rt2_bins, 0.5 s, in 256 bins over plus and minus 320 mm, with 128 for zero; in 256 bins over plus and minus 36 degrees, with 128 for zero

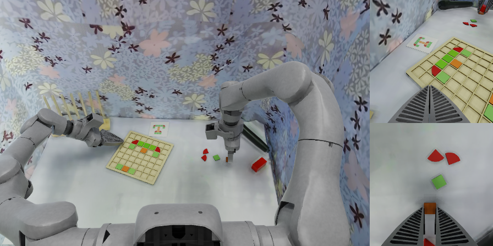R 499 -222 40, -2 -14 -99, 99 -14 0, 21. L 601 259 24, 25 -67 -70, -94 -35 0, 0. Camera -136 0 998, 66 -2 -75, -2 -100 2

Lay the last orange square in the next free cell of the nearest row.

0 128 128 128 128 128 128 226 128 128 128 128 128 128 255
